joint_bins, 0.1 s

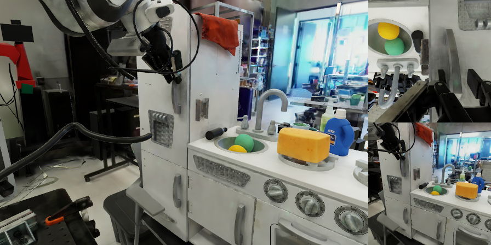R joints 2 0 9 -133 -9 168 11, 631 128 202, 58 9 -81, -15 99 0, 35. Camera 237 -430 253, 59 76 -26, 79 -62 0

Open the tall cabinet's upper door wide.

128 129 128 129 127 128 129 92
